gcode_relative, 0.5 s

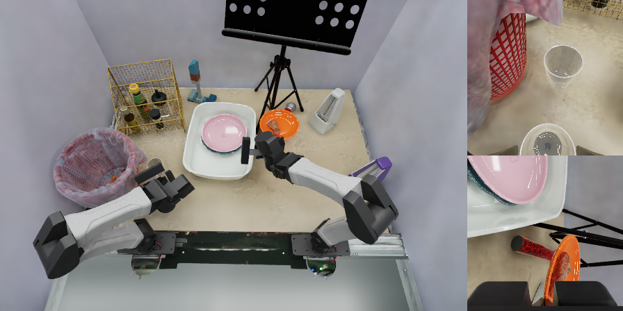R 354 -164 150, 84 3 -54, 54 -5 84, 2. L 160 256 61, 59 39 -71, 55 -83 0, 74. Camera -169 -5 954, 49 1 -87, 1 -100 0

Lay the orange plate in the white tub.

T1 G91 G1 X22.4 Y65.5 Z-0.8 A0.4 B1.1 C12.8 S0.0
T2 G91 G1 X0.0 Y0.0 Z0.0 A0.0 B0.0 C0.0 S73.8
